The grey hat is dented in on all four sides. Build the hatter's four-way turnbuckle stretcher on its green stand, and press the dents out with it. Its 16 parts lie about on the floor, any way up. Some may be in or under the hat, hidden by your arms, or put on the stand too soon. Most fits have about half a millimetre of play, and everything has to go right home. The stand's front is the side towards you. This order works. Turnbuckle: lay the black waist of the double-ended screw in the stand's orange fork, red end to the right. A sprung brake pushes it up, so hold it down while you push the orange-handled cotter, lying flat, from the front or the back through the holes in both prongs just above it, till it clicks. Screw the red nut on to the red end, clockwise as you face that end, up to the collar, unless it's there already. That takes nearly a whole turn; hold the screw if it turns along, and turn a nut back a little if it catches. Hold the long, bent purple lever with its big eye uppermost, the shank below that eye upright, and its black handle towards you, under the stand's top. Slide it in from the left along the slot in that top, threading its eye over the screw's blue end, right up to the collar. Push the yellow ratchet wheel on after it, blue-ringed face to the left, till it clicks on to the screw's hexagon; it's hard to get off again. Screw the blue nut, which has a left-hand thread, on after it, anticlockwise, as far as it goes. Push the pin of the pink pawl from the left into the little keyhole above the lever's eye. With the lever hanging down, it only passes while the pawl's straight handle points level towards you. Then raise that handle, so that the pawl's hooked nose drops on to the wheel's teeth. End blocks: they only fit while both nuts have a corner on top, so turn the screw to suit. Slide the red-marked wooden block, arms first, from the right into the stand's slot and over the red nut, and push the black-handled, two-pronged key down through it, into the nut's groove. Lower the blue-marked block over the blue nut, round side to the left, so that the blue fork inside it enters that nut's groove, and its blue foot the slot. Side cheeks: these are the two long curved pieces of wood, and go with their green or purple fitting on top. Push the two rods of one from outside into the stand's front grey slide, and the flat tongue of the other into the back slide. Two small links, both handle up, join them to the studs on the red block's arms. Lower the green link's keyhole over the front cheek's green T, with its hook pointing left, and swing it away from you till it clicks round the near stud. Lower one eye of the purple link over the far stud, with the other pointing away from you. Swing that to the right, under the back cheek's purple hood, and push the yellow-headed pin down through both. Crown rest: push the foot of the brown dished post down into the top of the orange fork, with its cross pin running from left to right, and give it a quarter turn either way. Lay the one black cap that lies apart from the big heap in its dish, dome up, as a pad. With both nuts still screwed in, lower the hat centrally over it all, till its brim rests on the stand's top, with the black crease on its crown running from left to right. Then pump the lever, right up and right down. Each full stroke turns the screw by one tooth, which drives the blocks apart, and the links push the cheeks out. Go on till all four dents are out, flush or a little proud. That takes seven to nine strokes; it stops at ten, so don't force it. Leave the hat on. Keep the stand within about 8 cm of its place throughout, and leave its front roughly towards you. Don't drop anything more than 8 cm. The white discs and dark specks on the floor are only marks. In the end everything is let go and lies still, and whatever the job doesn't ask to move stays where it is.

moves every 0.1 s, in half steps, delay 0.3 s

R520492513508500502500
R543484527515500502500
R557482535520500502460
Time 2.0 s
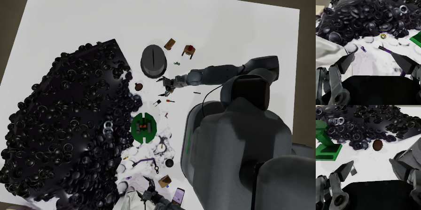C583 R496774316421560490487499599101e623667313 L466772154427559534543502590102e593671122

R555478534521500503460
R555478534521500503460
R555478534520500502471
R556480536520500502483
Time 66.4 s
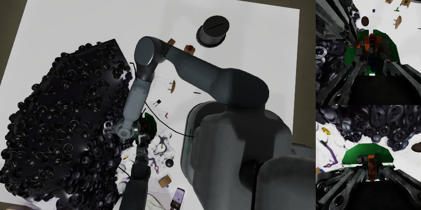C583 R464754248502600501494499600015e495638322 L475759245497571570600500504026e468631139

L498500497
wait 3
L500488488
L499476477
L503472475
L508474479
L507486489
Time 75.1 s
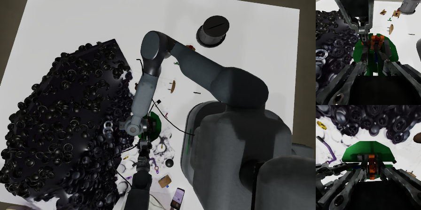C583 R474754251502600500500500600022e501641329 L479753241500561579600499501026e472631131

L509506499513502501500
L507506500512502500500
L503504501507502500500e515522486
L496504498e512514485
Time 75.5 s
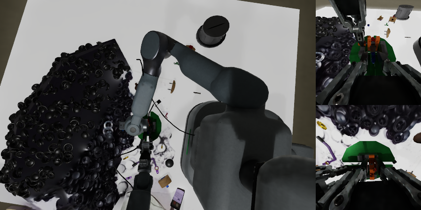C583 R474754251502600500500500600022e501641329 L482753241502553585600498499026e473635130

L493500500
L496500500
hold
L496502500
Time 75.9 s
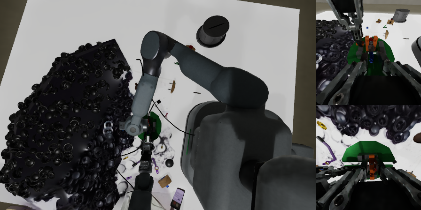C583 R474754251502600500500500600022e501641329 L483753241503550587600498498026e475638129

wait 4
L500506512
L500510519
L498510520498500501500
L496510517
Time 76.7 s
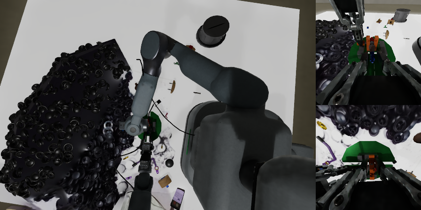C583 R474754251502600500500500600022e501641329 L483754242503550587600499498026e475638129

L498504511e507512496
L498506508e509514492
L498506508
L500506512
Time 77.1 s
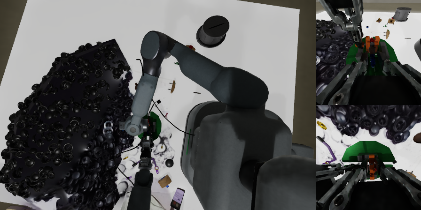C583 R474754251502600500500500600022e501641329 L483756245503550586600499497026e474640132

L500506512
L498506508
L498504504500500500474
L498500501500500500474
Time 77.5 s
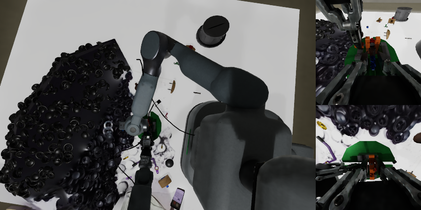C583 R474754251502600500500500600022e501641329 L483757247503550586600499497026e475643132

L498500501500500500482
L498500501500500500482
L498500501500500500482
hold
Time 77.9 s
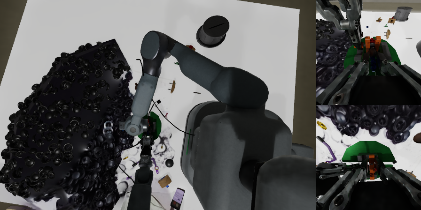C583 R474754251502600500500500600022e501641329 L483757248503550586600499497018e475643133

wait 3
R497498502502504503500
R494498506502508506500
R501498502499504503478
R506500501500502500478
R504500500500500500485
R504500500500500500485
R503500501500500500485
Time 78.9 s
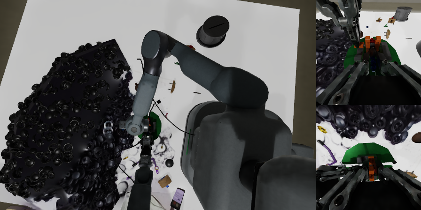C583 R473754251499600500503500600015e501641329 L483757248503550586600499497018e475643133

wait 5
R504498500502500503490
R507498500504498510490
R512498500502498506490
R516498499
R513498499
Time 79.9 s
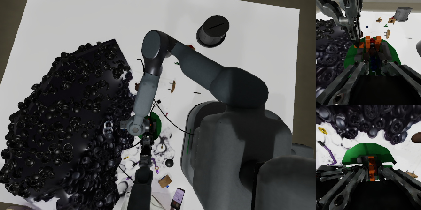C583 R473754251497600501504499600015e502641329 L483757248503550586600499497018e475643133

R511498495
R511498495
R510498496
R510498496
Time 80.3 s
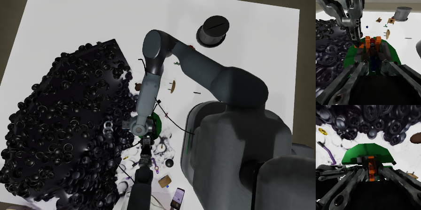C583 R474754252494600501504499600015e502641330 L483757248503550586600499496018e475643133

R511498495
R511498495
R510498496
R511498495
R511498495
R510498496
R510498496
R511498495
R511500498
R512500500 L497500499
R511498498
R511498498
R512498500
R510500501
R510502501
R511502498
R511500498 Le506504491
R510500496 Le508504490
R511500498
R511500498
R511500498
R511500498
R511500498
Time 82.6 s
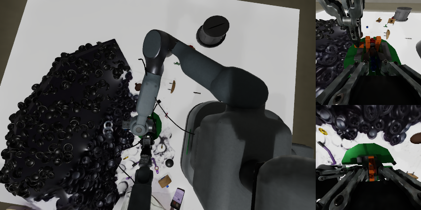C583 R474754252494600501504499600015e503641330 L483757248503550586600499497018e476644132

R511500498
R511500498
R511500498
R511500498
R511500498
R511500498
R511500498
R511500498
R511500498
R511500498
R512500500 L496500500
R513500499 L494500499
R513500499 L494500499
R516500499 L493500500
R516500499 L493500500
R516500499 L492500498
R516500499 L492500498
R516500499 L490500499
R515500498 L490500499
R515500498 L490500499
R515500498 L490500499
R515500498 L490500499
R515500498 L490500499
R515500498 L490500499
R515500498 L490500499
R515500498 L490500499
R515500498 L490500499
R515500498 L490500499
R515500498 L490500499
R509500499 L493502500
R504500500 L496502500
R502500499 L497502499
R497500499 L499504498
R488500500 L500504500
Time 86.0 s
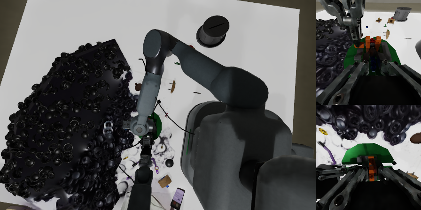C583 R474754252494600501504499600015e503641330 L483757248504550586600499496018e476644132

R488498500
R489498502
R489498502
R489498502
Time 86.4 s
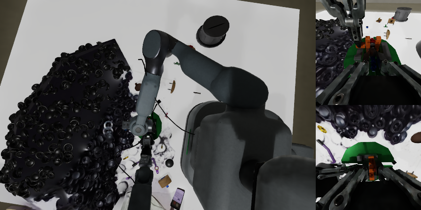C583 R475754252496600501503499600015e502641330 L483757248503550586600499497018e476644132

R491498501
R491498501
R491498501
R491498501
R491498501
R492498503
R494498502
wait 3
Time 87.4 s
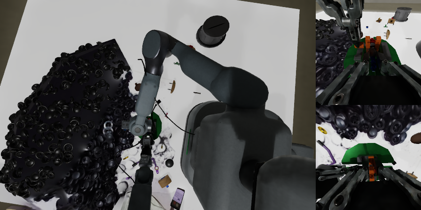C583 R474754252496600501503499600015e502641330 L483757248503550586600499497018e476644132

R503500501
R507500500
R514500500
R519500500 L497504499
R519502500 L497504499
R519502500 L497504499
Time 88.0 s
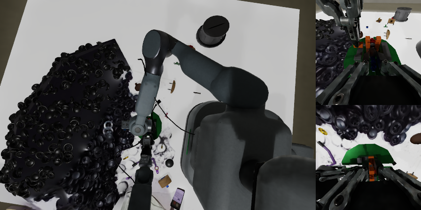C583 R473754252495600501504499600015e502641330 L483757248503550586600499497018e476644132

R519502500 L497504499
R518502498 L497504499
R518502498
R519502500
R519502500
R518502498
R518502498
R519502500
R519502500
R518502498
R518502498
R518502498
R518504498
R518504498
R518504498
R518504498
R519506497
R519504497
R518504498
R518504498
R519502500
R521502499
R521502499
R521502499
R521502499
R521502499
R521502499
R521502499
R521502499
R521502499
R521502499
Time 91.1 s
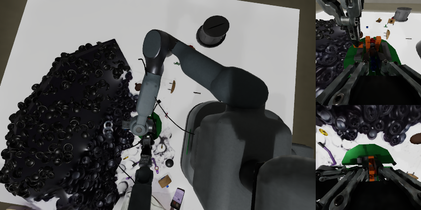C583 R473754252493600501504499600015e502641330 L483757248503550587600499497018e476644132

R521502499
R521502499
R521502499
R521502499
R521502499
R521502499
R521502499
R509502499
R498502501
hold
R498500501
R502500499
R504502500
R506502501
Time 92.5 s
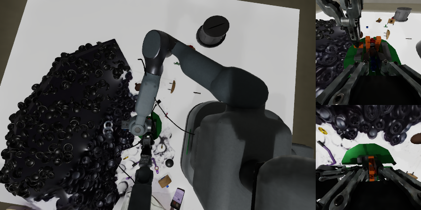C583 R473754252495600501503499600015e502641330 L483757248503550587600499497018e476644132

R507502503
R508502505
R509500504
R510498501
R510500501
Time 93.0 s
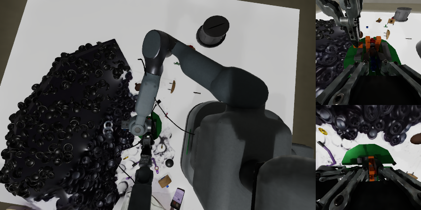C583 R473754252495600501503499600015e502641330 L483757248503550587600499497018e476644132

R512500500
R513502499
R513504499
R514504500
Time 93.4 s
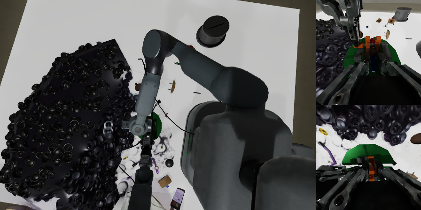C583 R473754252495600501504499600015e502641330 L483757248503550587600499497018e476644132

R515504502
R515502502
R517500504
R517500501
R519500500
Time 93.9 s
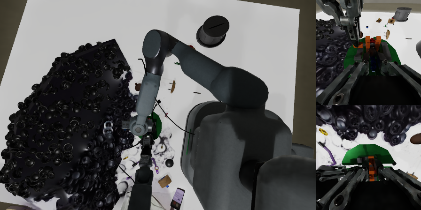C583 R473754252494600501504499600015e502641330 L483757248503550587600499497018e476644132

R521500499
R519502497
R521502499
R521502499
R521502499
R521502499
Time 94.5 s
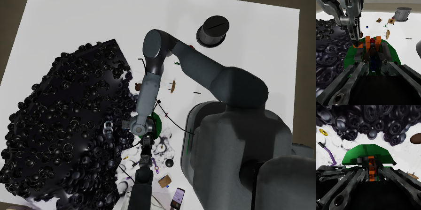C583 R473754252493600501504499600015e503641330 L483757248503550587600499497018e476644132

R519502500
R519502500
R521502499
R521502499
R519502500
R521502499
R521502499
R521502499
R521502499
R521502499
R521502499
R521504499
R521504499
R521506499
R521506499
R521508499
R519508497
R519508497
R521508499
R521508499
R521508499
R521508499
R519508497
R516506499
R512506500
R512506500
R512506500
R512506500
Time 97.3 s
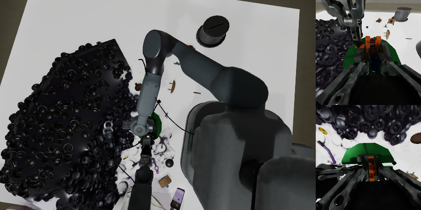C583 R474754252494600501503499600015e503641330 L483757248503550587600499497018e476644132

R512506500
R512506500
R512506500
R512506500
R512506500
R512506500
R513506499
R514506500
R516506499
R519506500
R521506499
R521506499
R516506499
R514506500
R514506500
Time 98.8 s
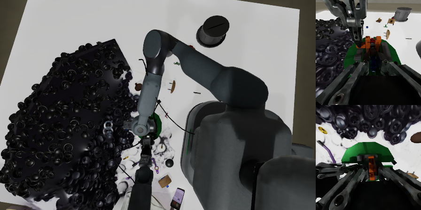C583 R475754252494600501504499600015e503642330 L483757248503550587600499497018e476644132

R514506500
R514506500
R514506500
R514506500
R514506500
R514506500
R514506500
R514506500
R514506500
R514506500
R509504499 L499502498
R504502500 L500502500
R503500501
R503500501501500497514 L500500500498500501514
R503500501502500499508 L500500500498500501509
R503500501502500499506 L500500500500500500507
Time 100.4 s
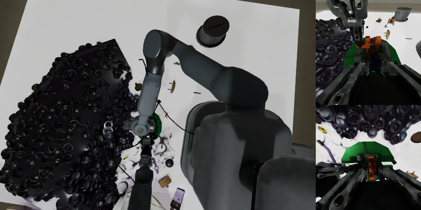C583 R475754252494600501503499600015e503642330 L483757248503550587600499497018e476644132

R494498499 L508500502
R494498499 L508500502
R493498500 L508500502
R493498500 L508500502
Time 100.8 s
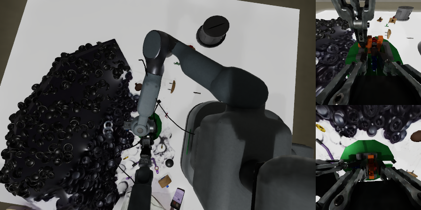C583 R477754252496600502503498600023e503642330 L482758248502551586600500498027e476644132

R494498499 L508500502
R494498499 L508500502
R496498500 L508498502
R496498500 L507498503
R497498499 L507498503
R497498499 L507498503
R496498500 L507498503
R496498500 L507498503
R497498499 L506498501
R497498499 L506498501
R496498500 L504498502
R496498500 L504498502
R497498499 L504498502
R496498500 L504498502
R496498500 L504498502
R497498499
R497498499
R496498500
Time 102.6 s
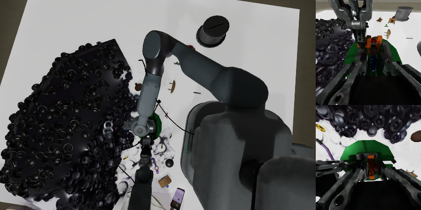C583 R476755252496600502503498600023e502642330 L483758248503551586600499497027e476644131

R496498500 L500488474
R497498499 L500476451
R497498499 L501486431493496500513
R496498500 L507494432487494499513
R496498500 L513500430486494497509e533474444
R497498499 L513504430487492499500e537480443
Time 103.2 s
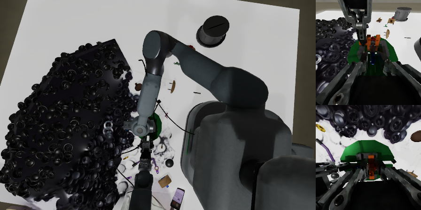C583 R476755252496600502503498600023e502642330 L482755241502551586600499498029e478641126

R497498499 L511510431487492499500
R496498500 L515512434487494499500
R496498500 L512520433487494499500
R497498499 L515526434487492499500
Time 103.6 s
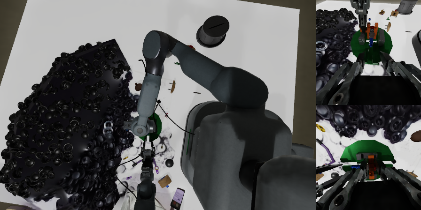C583 R476755252496600502503498600023e502642330 L484756227498560580600499503039e483635116

R497498499 L515528434487492499500e535498466
R496498500 L515528434489494498500e537500465
R496498500 L513528435490494499500
R497498499 L511528431488494500500
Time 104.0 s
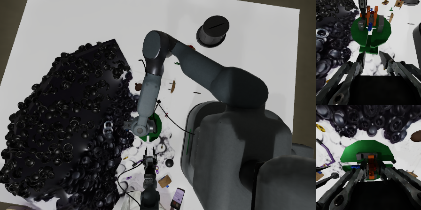C583 R476755252496600502503498600023e502642330 L486760214495567574600499508039e488632110

R497498499 L515528427486494500500
R496498500 L516526428487494499500
R496498500 L517522433487494499500
R497498499 L517522430487494499500
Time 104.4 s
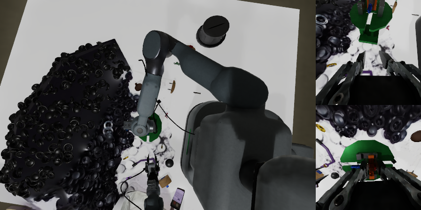C583 R476755252496600502503498600023e502642330 L489765200492572569599499512039e494631104

R497498499 L518522432488494500500e539494473
R496498500 L518524432488494500500e541496474
R496498500 L517528433489492498500
R497498499 L515534434488494500500
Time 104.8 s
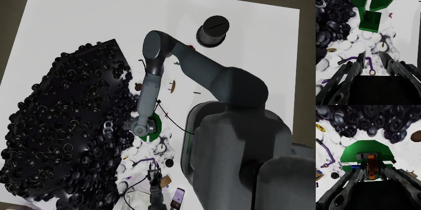C583 R476755252496600502503498600023e502642330 L492769189490578562599499516039e499629101

R497498499 L518538432488494500500
R496498500 L522538434489496498500
R496498500 L512526455492498498500
R497498499 L508520464493498500500
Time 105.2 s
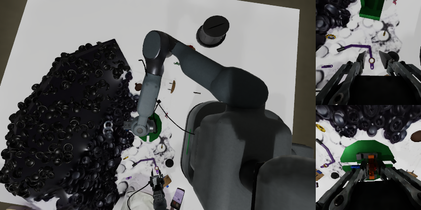C583 R476755252496600502503498600023e502642330 L495775175488583555598501521039e504629097

R497498499 L510520463494496502500
R496498500 L513522461493498500500e513508494
R496498500 L512518466494498499500
R497498499 L502510480
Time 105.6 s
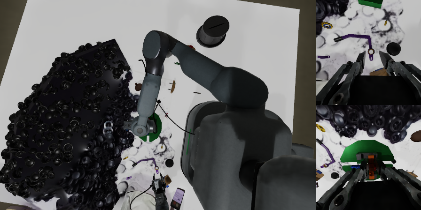C583 R476755252496600502503498600023e502642330 L498780167487585551597502523039e505630096

R497498499 L501512487
R496498500 L500516488497498499500
R496498500 L501516487
R497498499 L500514488
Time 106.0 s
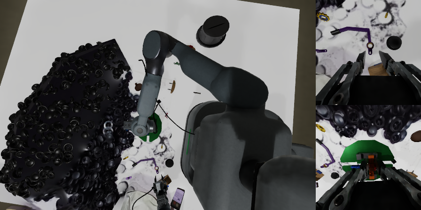C583 R476755252496600502503498600023e502642330 L500783162487587548597502524039e507631096

R497498499 L500516488497500502500
R496498500 L499516491
R496498500 L501510494
R497498499 L498506494
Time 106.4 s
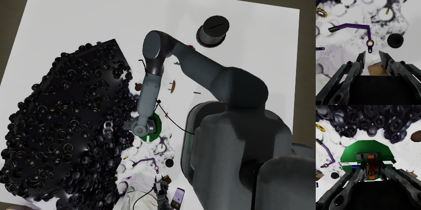C583 R476755252496600502503498600023e502642330 L500786161487587547597502524039e506633097

R497498499 L498502494
R496498500 L497502495
R496498500 L498502497
R497498499 L498502497
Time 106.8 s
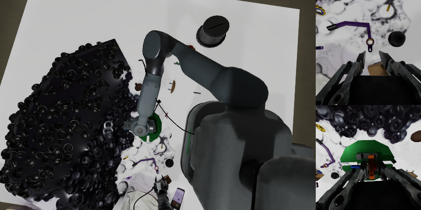C583 R476755252496600502503498600023e502642330 L500787160486588546597502524039e505634098

R497498499 L500502496
R496498500 L500502496
R496498500 L498502497
R497498499 L498500497
R497498499 L497500495
R496498500 L498502497
R496498500 L500502496
R497498499 L500502496
R497498499 L492514503498498501489
R496498500 L488528507498498501489
R496498500 L491520508500500500492
R497498499 L494518502
R497498499 L495520503
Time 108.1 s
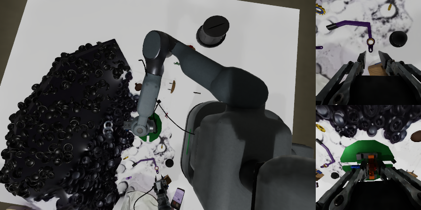C583 R476755252496600502503498600023e502642330 L500789161486588546597503525034e504636099

R496498500 L494520506
R496498500 L494512502
R497498499 L496512500
R497498499 L497512502
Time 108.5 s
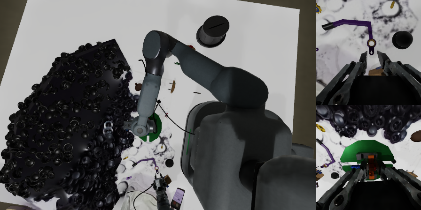C583 R476755252496600502503498600023e502642330 L499793163486588546597503524029e502640101

R496498500 L496514505
R496498500 L497510502
R497498499 L497508502
R497498499 L498510501
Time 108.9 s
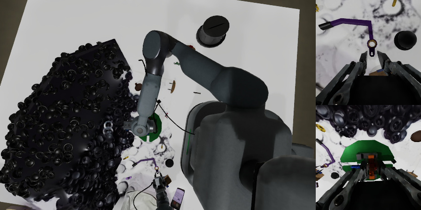C583 R476755252496600502503498600023e502642330 L498795164486588546597503524029e500642103

R496498500 L497508499498500501471
R496498500 L498504497498500501471
R497498499 L499500498500500500482
R497498499 L499500498500500500484
